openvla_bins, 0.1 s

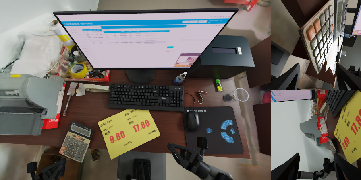R 149 232 439, -79 -53 31, 5 45 89, 54. L -373 373 549, 61 -57 55, 23 -54 -81, 56. Camera 650, -3 -27 -96

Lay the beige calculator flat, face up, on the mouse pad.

128 128 128 128 128 128 153 132 127 133 127 129 128 158
